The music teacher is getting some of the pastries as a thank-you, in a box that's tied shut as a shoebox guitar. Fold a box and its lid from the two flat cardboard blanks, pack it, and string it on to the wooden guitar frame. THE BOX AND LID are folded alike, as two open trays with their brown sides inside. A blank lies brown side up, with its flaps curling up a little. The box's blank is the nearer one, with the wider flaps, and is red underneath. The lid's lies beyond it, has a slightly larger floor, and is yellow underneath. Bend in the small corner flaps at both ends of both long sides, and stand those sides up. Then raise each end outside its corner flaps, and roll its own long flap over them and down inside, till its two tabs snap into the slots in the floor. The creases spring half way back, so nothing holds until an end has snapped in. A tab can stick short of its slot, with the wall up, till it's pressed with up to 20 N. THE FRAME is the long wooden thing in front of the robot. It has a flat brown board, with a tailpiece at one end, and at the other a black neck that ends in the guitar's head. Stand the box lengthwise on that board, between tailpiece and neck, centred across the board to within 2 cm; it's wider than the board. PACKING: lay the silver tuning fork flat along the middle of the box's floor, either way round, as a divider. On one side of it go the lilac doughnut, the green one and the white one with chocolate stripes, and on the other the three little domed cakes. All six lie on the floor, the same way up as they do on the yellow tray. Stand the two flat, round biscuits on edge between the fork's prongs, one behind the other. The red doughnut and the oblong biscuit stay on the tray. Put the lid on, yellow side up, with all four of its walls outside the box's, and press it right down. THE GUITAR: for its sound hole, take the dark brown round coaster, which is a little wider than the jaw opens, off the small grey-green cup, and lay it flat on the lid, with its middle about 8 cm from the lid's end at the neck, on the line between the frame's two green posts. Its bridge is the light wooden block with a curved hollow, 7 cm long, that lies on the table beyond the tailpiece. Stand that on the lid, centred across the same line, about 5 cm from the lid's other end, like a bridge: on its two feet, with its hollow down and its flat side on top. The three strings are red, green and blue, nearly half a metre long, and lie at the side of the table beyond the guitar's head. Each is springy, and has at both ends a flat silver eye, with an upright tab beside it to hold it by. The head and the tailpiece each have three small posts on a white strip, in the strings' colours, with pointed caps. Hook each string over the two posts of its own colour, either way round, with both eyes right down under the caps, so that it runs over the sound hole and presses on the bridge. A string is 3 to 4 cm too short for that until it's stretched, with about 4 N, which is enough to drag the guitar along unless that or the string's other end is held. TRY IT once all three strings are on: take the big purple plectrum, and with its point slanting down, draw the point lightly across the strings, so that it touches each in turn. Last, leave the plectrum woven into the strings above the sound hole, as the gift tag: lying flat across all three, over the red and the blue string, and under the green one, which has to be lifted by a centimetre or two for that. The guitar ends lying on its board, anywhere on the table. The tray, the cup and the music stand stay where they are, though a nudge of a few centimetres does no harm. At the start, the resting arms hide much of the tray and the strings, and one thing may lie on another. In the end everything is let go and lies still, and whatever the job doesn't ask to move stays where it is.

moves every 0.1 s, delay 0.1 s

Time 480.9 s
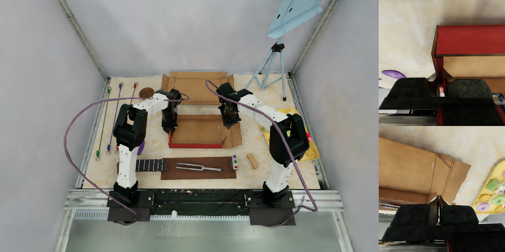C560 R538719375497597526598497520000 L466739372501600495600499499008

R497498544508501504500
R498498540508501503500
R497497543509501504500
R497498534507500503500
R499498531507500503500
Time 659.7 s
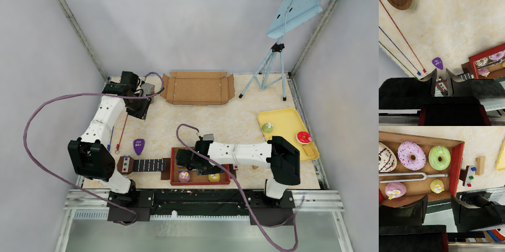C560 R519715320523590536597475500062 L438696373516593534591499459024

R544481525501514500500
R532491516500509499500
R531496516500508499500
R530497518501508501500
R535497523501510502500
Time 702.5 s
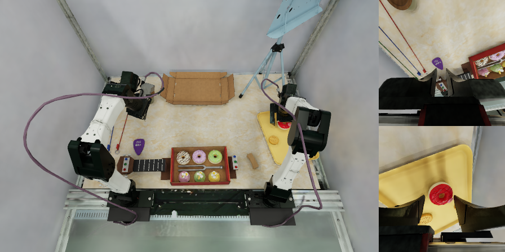C560 R614735387531591529595472485079 L438696373516593534591499459024

R502450496511501500500
R511458488519502500500
R519470479525502500500
R525481478527501501500
R529484485530500500500
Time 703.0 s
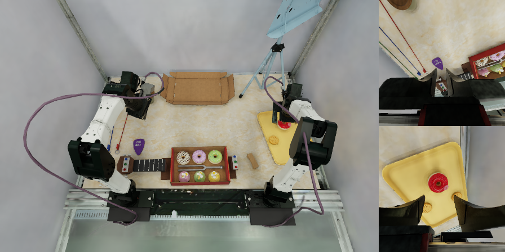C560 R614725380532587538595475480079 L438696373516593534591499459024

R528483492532497499500
R526480496534496498495
R527476498535495497495
R527474499536494496494
R526474499535493495500
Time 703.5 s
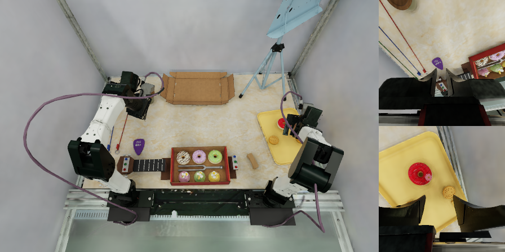C560 R625726368533573559593485467075 L438696373516593534591499459024

R518474505528492495500
R514474508526492494500
R512474509525492493500
R508477508520493493500
R509481505519494494500
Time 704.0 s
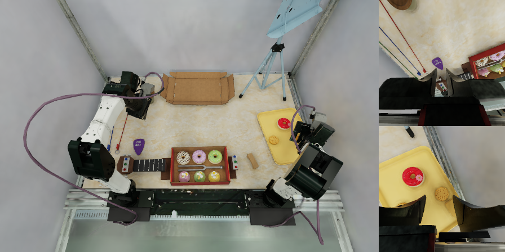C560 R631726364534556576593494463073 L438696373516593534591499459024

R508482508519494494500
R506485507516495495500
R505491505514496497500
R503489508514496496500
R503490508513496496500
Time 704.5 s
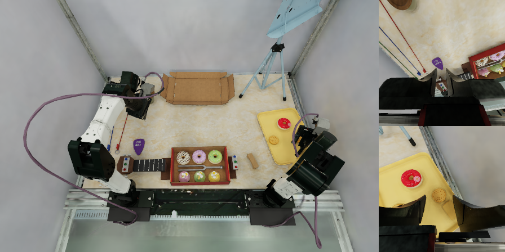C560 R633726363534544583593496464073 L438696373516593534591499459024

R503492506513497497500
R504490506513497496500
R504490505513497496500
R503488505511497496500
R503484506509497496500
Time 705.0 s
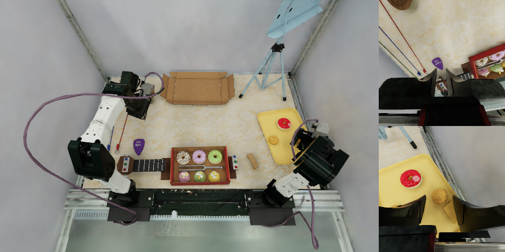C560 R633730363533538586593500464073 L438696373516593534591499459024

R503482506508497496500
R503484505507497496500
R502487504505497497500
R502489503504497498500
R501491502504498498500
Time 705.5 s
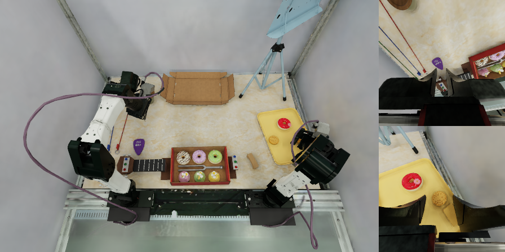C560 R633728364534533588593499464073 L438696373516593534591499459024

R501491502504498498500
R501491502504498498500
R501492502503498498500
R501492501503498499500
R501494501502498499500
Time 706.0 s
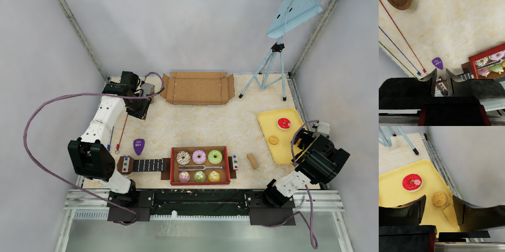C560 R633727365534532589593499464073 L438696373516593534591499459024

R501494501502498499500
R500494501502498499500
R501494501502498499500
R501494501502498499500
R501494501502498499500
R501494501
R501494501
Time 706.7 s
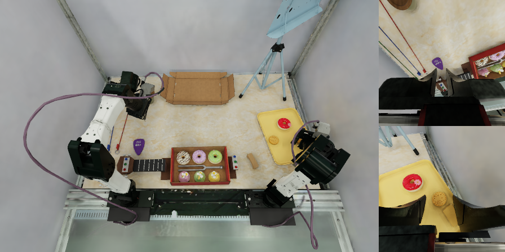C560 R633727364533532589594500465073 L438696373516593534591499459024

R501494501
R501494502
R501494502
R500502502502495498488
R500509503502492498488
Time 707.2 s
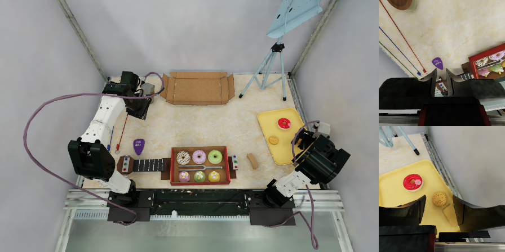C560 R633727364533531589594500466072 L438696373516593534591499459024

R500514503501491498488
R500513504501491497500
R501501506503492495500
R503497507504494493500
R505497506503496494500
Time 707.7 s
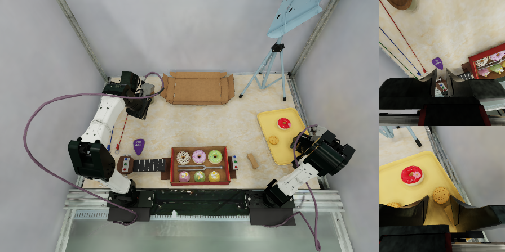C560 R632734364526534591596504471059 L438696373516593534591499459024

R505499505503497494500
R504502504502498495500
R504504503501498496500
R504507502500498497500
R503507501
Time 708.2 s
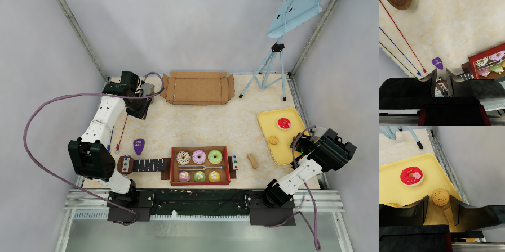C560 R632735365525529592596501473059 L438696373516593534591499459024

R503507500
R502507500
R502506499
R502506499
R502506499
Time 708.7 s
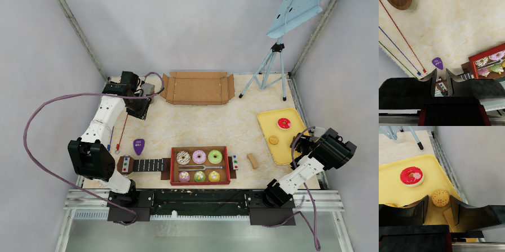C560 R633735366525528593597500474059 L438696373516593534591499459024

R502506499
R502506499
R502506499
R502506499
R501506498
R500505498
R500505498
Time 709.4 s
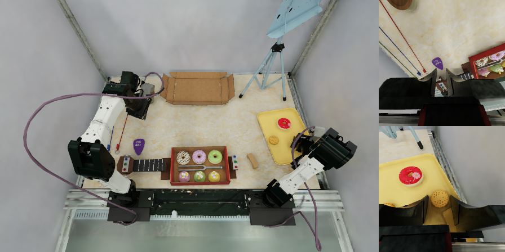C560 R633735366524528593597499475059 L438696373516593534591499459024

R500505498
R500505498
R500505498
R500505498
R500505498
R500505498
R500505498
R500505498499501502489
R500505498499501502489
R499505498499501502492
R497505499
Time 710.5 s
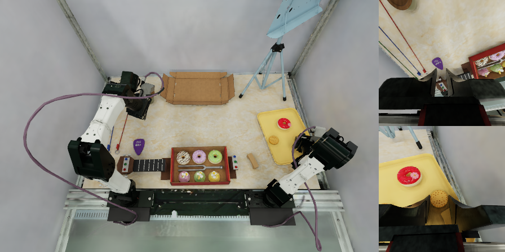C560 R634735366525528593597498475049 L438696373516593534591499459024

R496505499
R496505499
R496505499499500502488
R496505499499500502488
R496505499498500502489
R496505498498500502490
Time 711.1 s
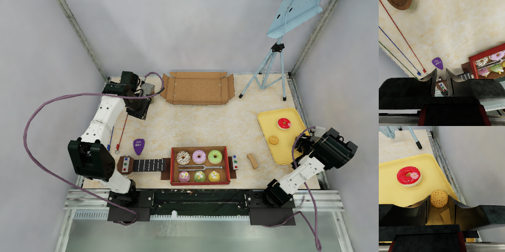C560 R634735366525528593597498475047 L438696373516593534591499459024

R496505498498500503490
R496505499498500503490
R496505499498500503490
R496505498498500503490
R496505498498500503490
R496505499498500503490
R496505499498500503490
R496505498
R496505498498500503490
R496505498498500503490
R496505499498500503490
R496505499
R496505499
R496505498
R494494498498500503490
R494483498497500503490
R492473498497500502490
R494463499
R493463500498500498490
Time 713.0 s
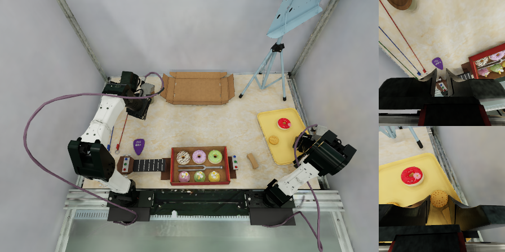C560 R633732364524532591597501474047 L438696373516593534591499459024

R489468500496499499490
R486472502495498499490
R486472503494498498490
R486473503494498497490
R487473502494499497490
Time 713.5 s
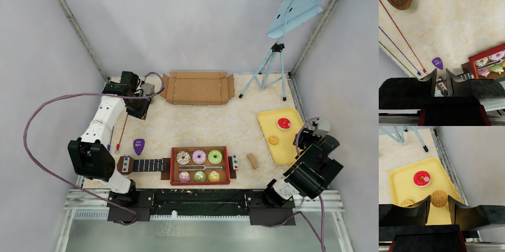C560 R627722363522540589597502475047 L438696373516593534591499459024

R483473501493498497490
R480472500492498497490
R477472500492498497490
R475472499491499497490
R470477498490499497490
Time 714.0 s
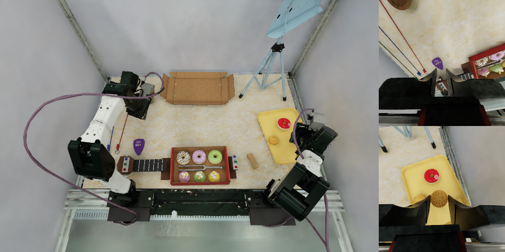C560 R619715362519550584597500478047 L438696373516593534591499459024

R465480496489499498490
R473484497492500498490
R472487496492502499490
R471488497492503499490
R470486499493503499490
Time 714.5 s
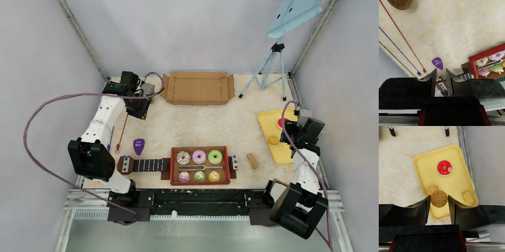C560 R604713359514565575599497484047 L438696373516593534591499459024

R468483500494503498490
R469484500495505498490
R470485501496505499490
R468486501495505500490
R468487501495506500490
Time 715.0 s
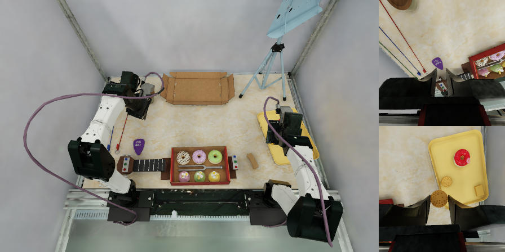C560 R588712355510577563599495490047 L438696373516593534591499459024

R468488503495506500490
R465489502495506500490
R465489502495506501490
R461489502494506501490
R470490505497506501490
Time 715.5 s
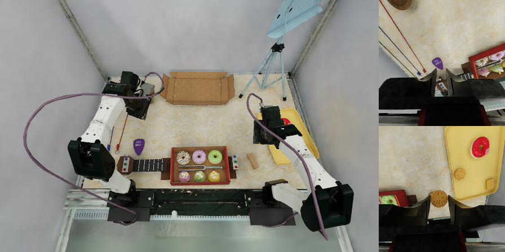C560 R573712352509586550600493493047 L438696373516593534591499459024

R468491504497507501490
R466492503496506502490
R457491503495505502490
R464491505498504502490
R464492503497505502490
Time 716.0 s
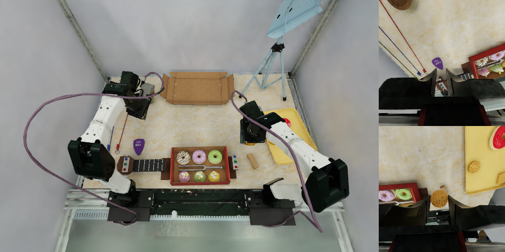C560 R558711350509593536600493495047 L438696373516593534591499459024

R463493502496505503490
R455492502494504503490
R461494503496503503490
R459495499495503504490
R457495497493503505490
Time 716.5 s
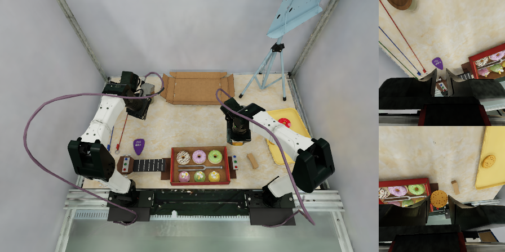C560 R545711348510596525600491495047 L438696373516593534591499459024

R449494496491502505490
R456496498493501505490
R457497495493501505490
R457496493491502505490
R449495493490501505490
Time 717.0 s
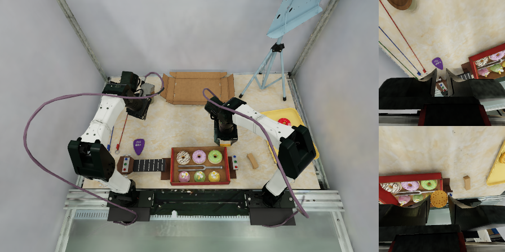C560 R531711347508599513600492497047 L438696373516593534591499459024

R456496494492501505490
R457497491491501505490
R457496490490501504490
R450495491489501505490
R457497491491501504490
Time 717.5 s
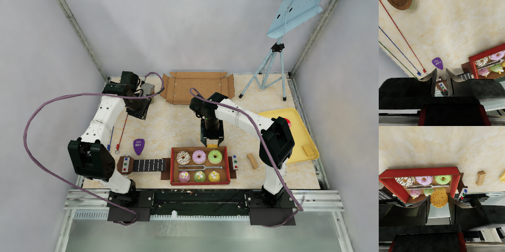C560 R515710345505600500600495499047 L438696373516593534591499459024

R459498487489500504490
R458495487488500503490
R451494488487500504490
R459496488490500503490
R462500481489500505490
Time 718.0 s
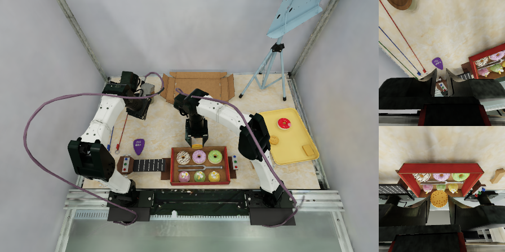C560 R499711344502599487600498501047 L438696373516593534591499459024

R463500478489500507490
R459500481490500510490
R464507480492500507490
R473513478493500502490
R482516478495501499490
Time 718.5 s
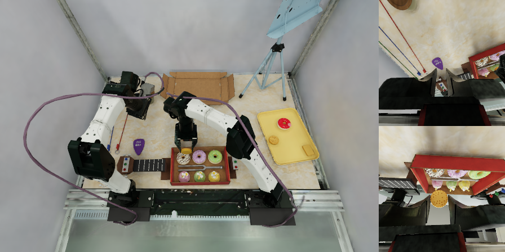C560 R488713338498597475600503503047 L438696373516593534591499459024

R486518479496501498490
R489520480
R491523481
R491520485
R488513490502502504490
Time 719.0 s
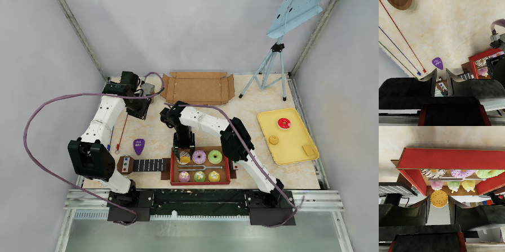C560 R487721331505595469600496504047 L438696373516593534591499459024

R486507494503502506490
R487506495503502506490
R488501496503501506490
R488500496503501506490
R488499497503501506490
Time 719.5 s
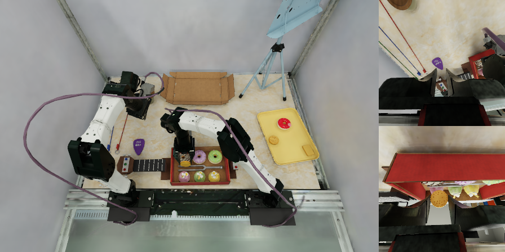C560 R487728330505595469600495503047 L438696373516593534591499459024

R490501496502501505490
R490501496502501505490
R490499496502501505490
R491497496502501505490
R491495496502501505490
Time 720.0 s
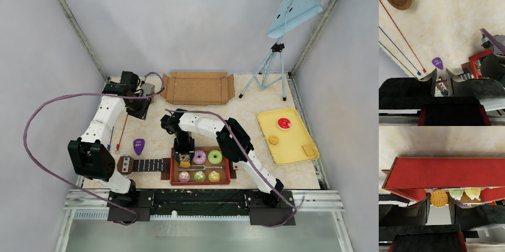C560 R486730330504595469600496503047 L438696373516593534591499459024

R491494496502501505490
R491492496502501505490
R491492496502501505490
R491491496502501505490
R491491496502501504490
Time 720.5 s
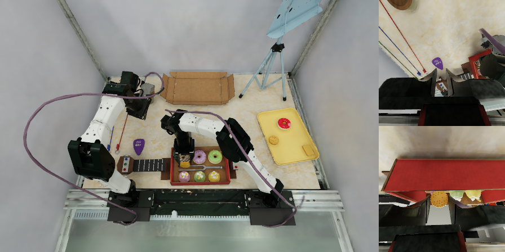C560 R486731330504595470600496502047 L438696373516593534591499459024

R491491496502500504490
R491491496502500505490
R491491496502500505490
R491491496502500505490
R491491496502500505490
R490489495502500505490
R489487495502501506490
R491488496502501505490
R494491498502501504490
R498495501501501502490
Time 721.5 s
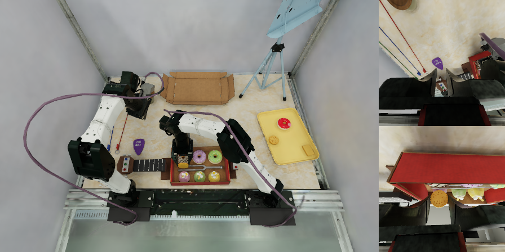C560 R484729328501596471600500503047 L438696373516593534591499459024

R500499501500501500490
hold
R500499502
hold
R500499501
R500499501
R500499501
R500499501
R500499502
R500498501
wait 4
R500501501
R500504501
R500506501
R500509501
R500511501
R499512501
R499513502
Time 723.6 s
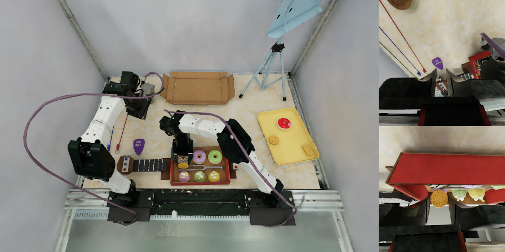C560 R484730328501596471600500502047 L438696373516593534591499459024

R499514502
R499513501
R500511501
R500509501
R500509501
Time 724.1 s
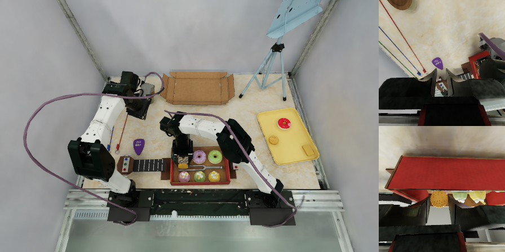C560 R484732328500596472600501502047 L438696373516593534591499459024

R500508501
R500508501
R500508501
R500508501
R500508501
R500508501
R501508501
R501507500
R502507500
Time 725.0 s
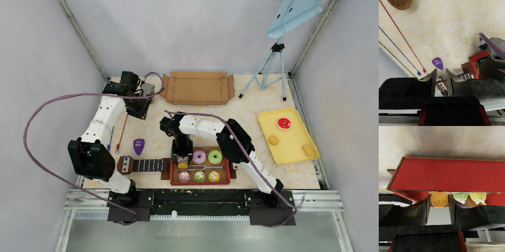C560 R484732328499596472600501502047 L438696373516593534591499459024

R502506500
R502506500
R502505500
R502505500
R502505500
R502505500
R502505500
R502505500
R502505500
R501505500
R501503500
hold
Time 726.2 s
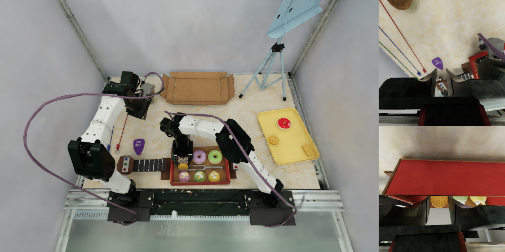C560 R484734328500596471600500502047 L438696373516593534591499459024

hold
hold
hold
R500499500500500501514
hold
R500499500500500500496
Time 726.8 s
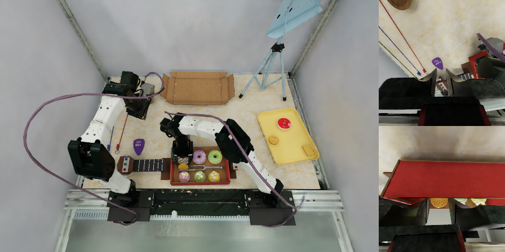C560 R484734328501596471600500502053 L438696373516593534591499459024

R499498500500500501487
R499498501501500501490
R499498501
R499498501
R499498501
R499498501501500501509
